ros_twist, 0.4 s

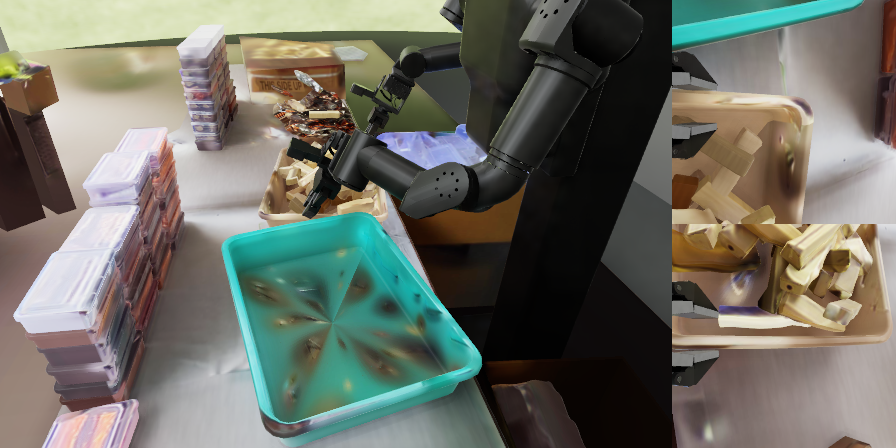R 197 -501 104, 48 5 -87, -16 -98 -15, 30. L 413 -101 103, 47 -20 -86, -15 -98 15, 30. Camera 468 883 688, -11 -83 -54, -99 13 0

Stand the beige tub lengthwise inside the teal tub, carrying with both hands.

right_twist: {linear: {x: 0.017, y: 0.002, z: -0.032}, angular: {x: 0.00, y: 0.00, z: 0.00}}
right_gripper: {position: 0.030}
left_twist: {linear: {x: 0.018, y: -0.005, z: -0.032}, angular: {x: 0.00, y: 0.00, z: 0.00}}
left_gripper: {position: 0.030}
